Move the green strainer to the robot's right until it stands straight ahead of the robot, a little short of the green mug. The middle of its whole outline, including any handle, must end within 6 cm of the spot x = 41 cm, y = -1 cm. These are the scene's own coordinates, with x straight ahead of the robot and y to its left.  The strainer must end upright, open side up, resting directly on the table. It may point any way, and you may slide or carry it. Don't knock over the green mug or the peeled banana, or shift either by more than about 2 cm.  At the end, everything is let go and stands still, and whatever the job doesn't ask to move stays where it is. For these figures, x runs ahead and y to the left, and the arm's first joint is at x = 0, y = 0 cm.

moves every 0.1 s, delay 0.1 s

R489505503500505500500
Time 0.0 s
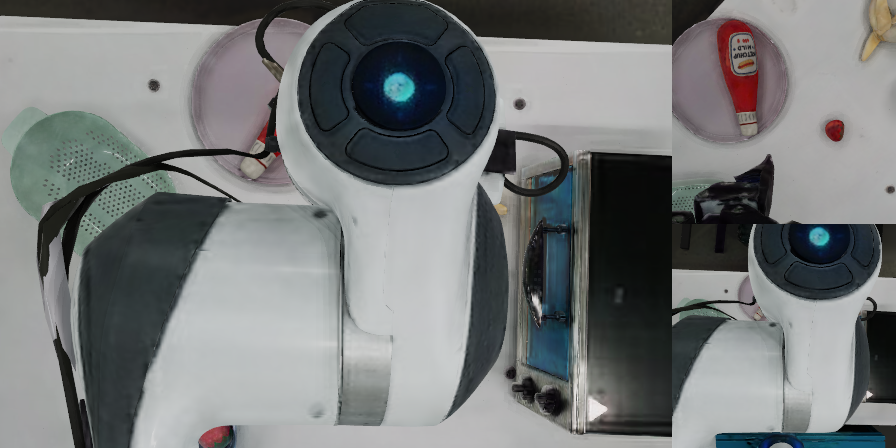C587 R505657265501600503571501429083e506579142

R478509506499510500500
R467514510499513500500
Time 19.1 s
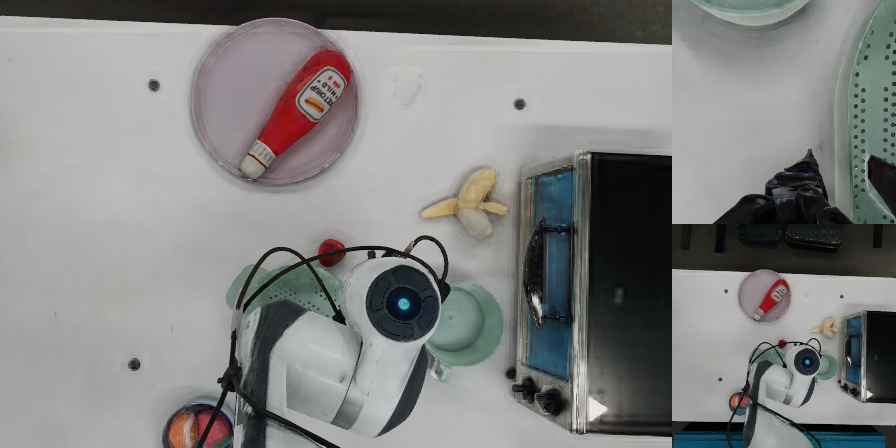C587 R515751231495600493442492419036e502587161

hold
hold
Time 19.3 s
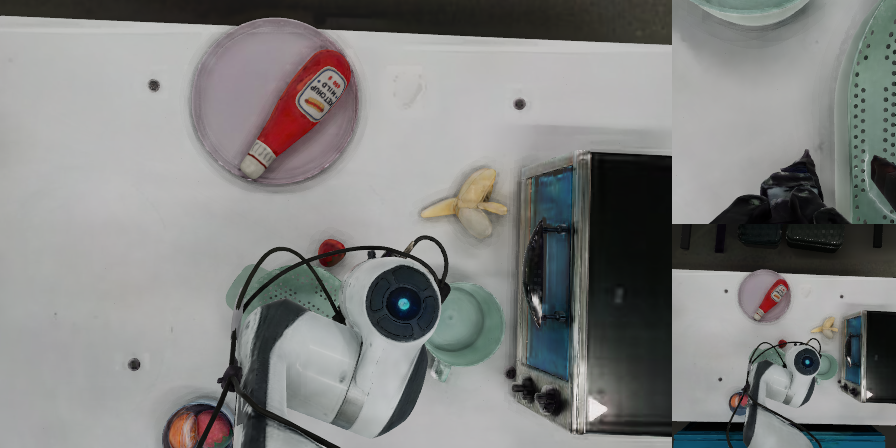C587 R515751231495600493442492419038e502587161

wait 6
R500491501
R501482501
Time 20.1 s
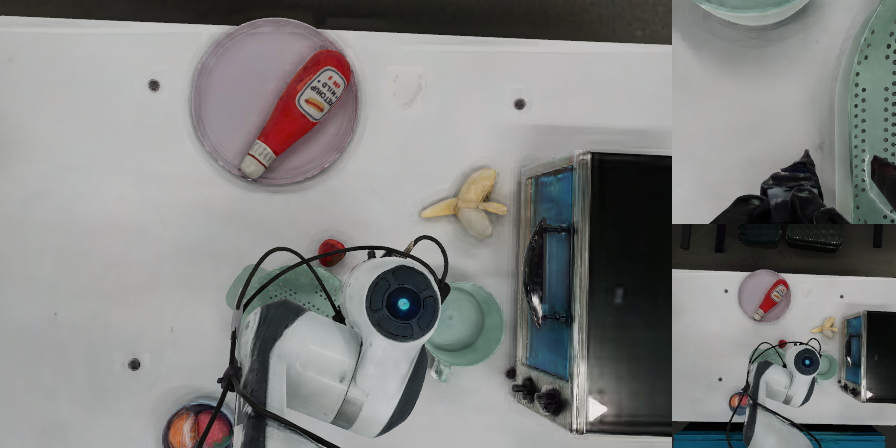C587 R515750232495600493442492419038e502587161

R502465501500500500513
R503455500499500500513
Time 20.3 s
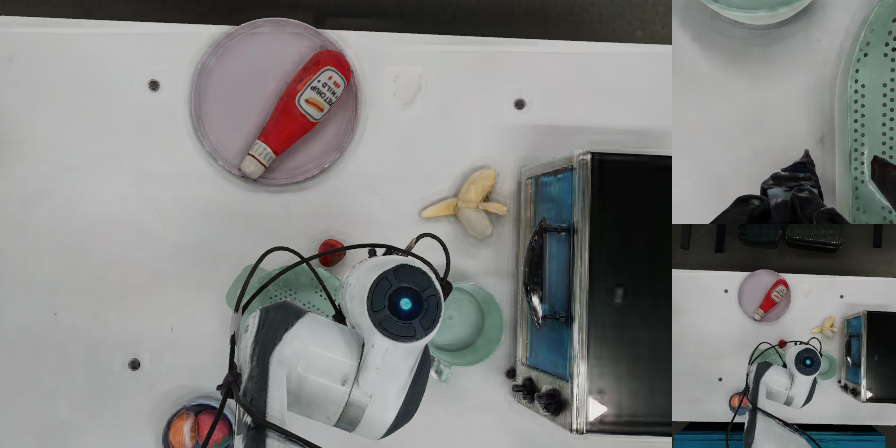C587 R515746233495600494442492419039e503585157

R503446500499500500540
R503443501499500500533
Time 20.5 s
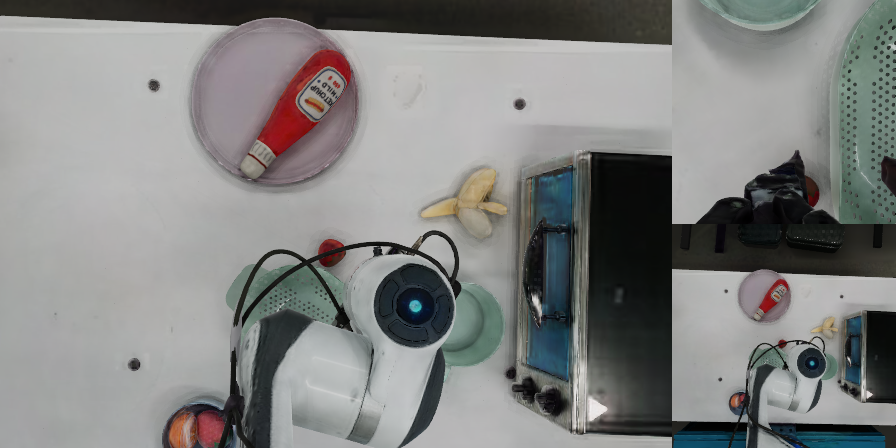C587 R516736233495600494442492419050e505581150

R504446502499500499533
R503451501499500499524
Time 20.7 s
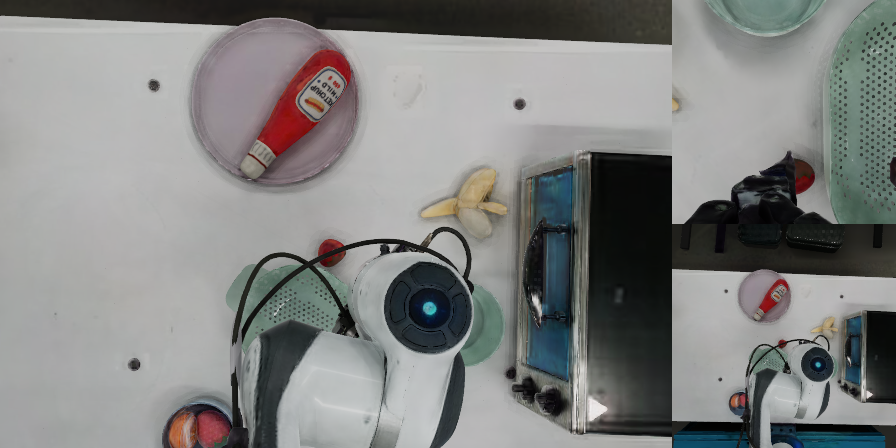C587 R516724234495600494442492419064e508578141

R502465501499501499515
R502474500499501500505
